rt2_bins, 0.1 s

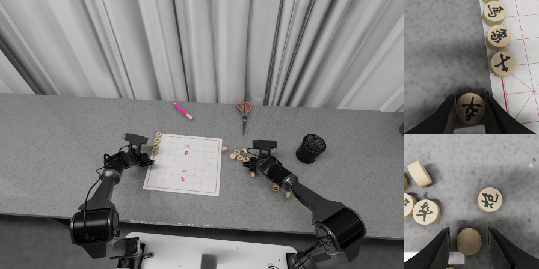R 348 -164 32, 48 1 -88, 2 -100 0, 36. L 350 320 28, 53 -8 -84, -18 -98 -2, 25. Camera -116 43 905, 56 3 -82, 6 -100 0

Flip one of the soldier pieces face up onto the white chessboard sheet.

0 128 128 128 128 128 128 164 128 128 128 128 128 128 210
